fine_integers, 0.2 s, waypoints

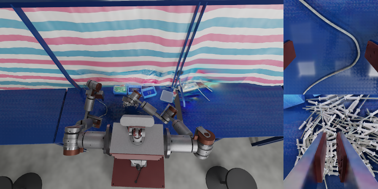R 506 114 48, 46 11 -88, -14 -97 -20, 11. L 460 422 107, -2 0 -100, -1 -100 0, 84. Camera -176 -26 1421, 48 1 -88, 4 -100 1
50560,11417,4836,-28843,2777,-6930,1078,46037,42179,10700,-31368,101,352,8400

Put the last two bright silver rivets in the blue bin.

50549,11602,4622,-28851,2785,-6976,997,46049,42184,10701,-31370,95,345,8400
